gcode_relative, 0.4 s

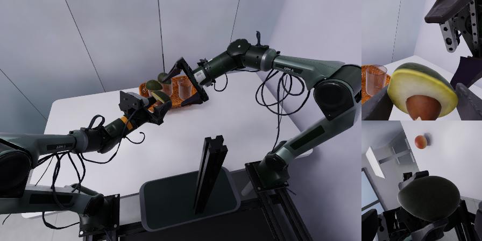R 244 -11 306, 5 84 -54, -34 -49 -80, 99. L 241 40 272, 54 -84 -4, -80 -53 27, 65. Camera -202 70 727, 60 -13 -79, -22 -98 0

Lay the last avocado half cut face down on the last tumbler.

T1 G91 G1 X-0.3 Y0.3 Z0.2 A0.0 B0.0 C0.0 S99.7
T2 G91 G1 X0.0 Y-0.4 Z0.5 A0.0 B0.0 C0.0 S59.9
